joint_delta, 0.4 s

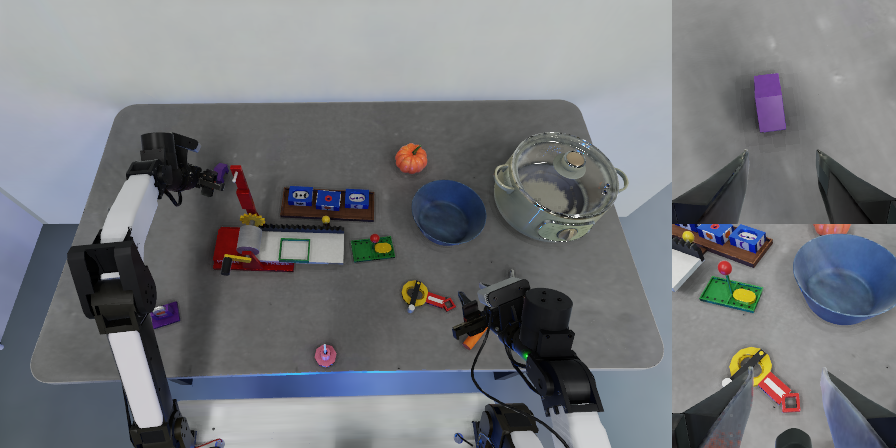R joints 1 35 36 -40 -14 -13, 237 -258 180, 72 25 -64, 34 -94 1, 40. L joints 5 128 108 -35 16 22, 574 304 79, 53 -21 -82, -37 -93 0, 41. Camera -2 3 914, 47 -1 -88, -3 -100 0

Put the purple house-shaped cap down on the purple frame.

R500500500500500500501 L487543556510474452501
